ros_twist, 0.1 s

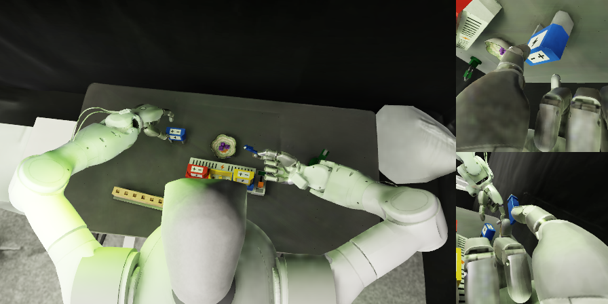R 396 -139 225, 21 88 42, 5 -44 90, 9, tips -46 -82 194, -44 -98 193, -29 -73 101, -9 -77 96, 10 -85 87. L 537 178 100, -4 -34 -94, 99 -11 0, 54, tips -52 65 198, -50 129 198, -23 80 98, -2 81 92, 15 86 84. Camera 33 -36 1199, 35 -1 -94, 1 -100 1

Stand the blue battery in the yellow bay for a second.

right_twist: {linear: {x: 0.000, y: 0.000, z: 0.000}, angular: {x: 0.00, y: 0.00, z: 0.00}}
right_gripper: {position: 0.000}
right_thumb: {thumb_x: 0.000, thumb_y: 0.000, thumb_z: 0.000}
right_index: {index_x: 0.000, index_y: 0.000, index_z: 0.000}
right_middle: {middle_x: 0.000, middle_y: 0.000, middle_z: 0.000}
right_ring: {ring_x: 0.000, ring_y: 0.000, ring_z: 0.000}
right_little: {little_x: 0.000, little_y: 0.000, little_z: 0.000}
left_twist: {linear: {x: -0.005, y: -0.015, z: -0.066}, angular: {x: -0.02, y: -0.01, z: -0.07}}
left_gripper: {position: 0.056}
left_thumb: {thumb_x: 0.000, thumb_y: 0.000, thumb_z: 0.000}
left_index: {index_x: 0.000, index_y: 0.000, index_z: 0.000}
left_middle: {middle_x: 0.000, middle_y: 0.000, middle_z: 0.000}
left_ring: {ring_x: 0.000, ring_y: 0.000, ring_z: 0.000}
left_little: {little_x: 0.000, little_y: 0.000, little_z: 0.000}
